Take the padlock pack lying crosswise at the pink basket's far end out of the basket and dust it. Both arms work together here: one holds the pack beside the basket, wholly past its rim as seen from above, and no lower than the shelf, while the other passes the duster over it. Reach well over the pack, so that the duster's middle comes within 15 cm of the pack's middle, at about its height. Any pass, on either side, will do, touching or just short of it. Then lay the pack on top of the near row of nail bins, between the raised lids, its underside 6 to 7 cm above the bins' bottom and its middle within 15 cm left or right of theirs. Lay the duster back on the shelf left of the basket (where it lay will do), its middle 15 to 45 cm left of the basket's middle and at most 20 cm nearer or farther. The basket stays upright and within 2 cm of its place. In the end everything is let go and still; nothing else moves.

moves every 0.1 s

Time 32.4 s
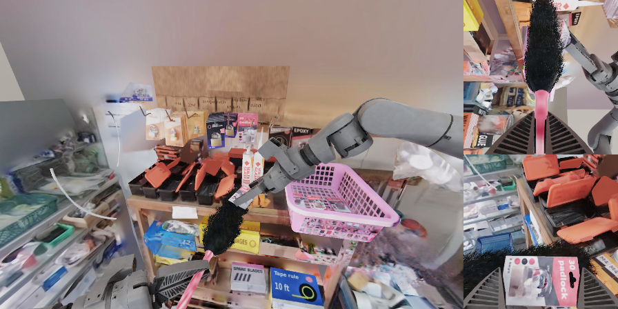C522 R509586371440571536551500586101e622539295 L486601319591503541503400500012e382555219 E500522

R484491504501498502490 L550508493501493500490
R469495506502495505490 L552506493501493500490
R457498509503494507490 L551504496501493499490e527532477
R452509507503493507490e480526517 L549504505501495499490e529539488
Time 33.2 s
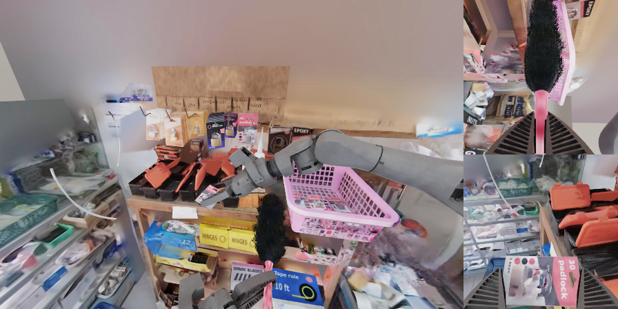C522 R478592376422556527532500595101e609553304 L527610319586502550502400501012e400582214 E500522

R464524498501493507490 L514503517
R474518499501495505490 L506501511
R482513498501496503490 L501500506
R491507499 L499501503
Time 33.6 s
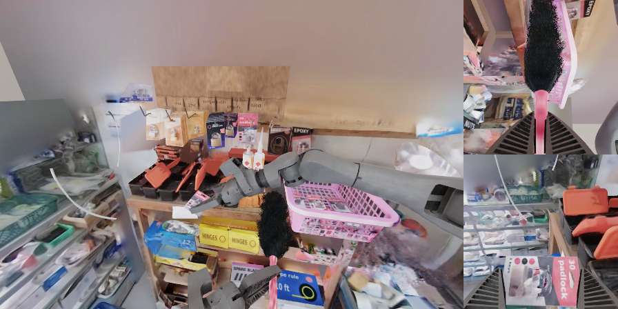C522 R469597376417551523526500597101e605560305 L530610322586502551502400500012e403586216 E500522

R496504499 L499502502
R499503500 L499501502
R500502499 L499501502
R500502499
R500502499
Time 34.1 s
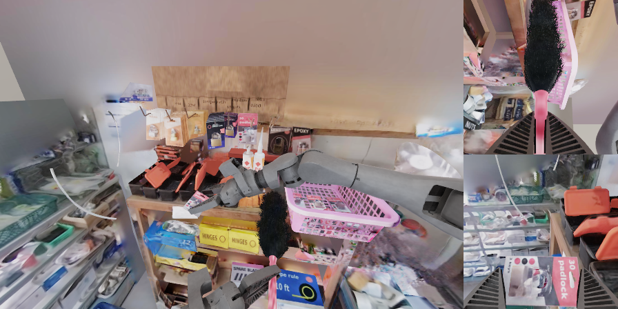C522 R468598376416550522526500597101e604560306 L530610323586502551502400500012e403586216 E500522

R500502500
hold
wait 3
R501500512 L503500512
R502500524 L506501525
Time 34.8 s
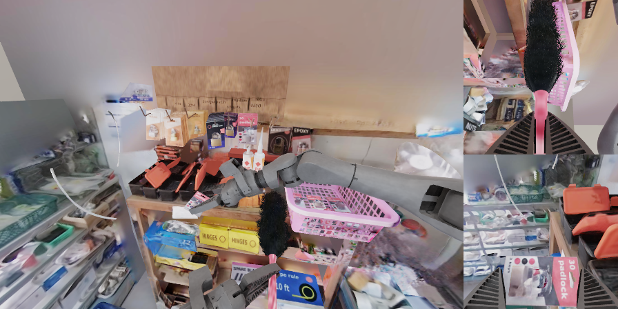C522 R468599379416550522525500597101e603560307 L530611326586502551503400500012e404588219 E500522

R502498537 L508500538
R502497543 L510499545
R502497546 L511498549
R502496546 L511497549502500500490
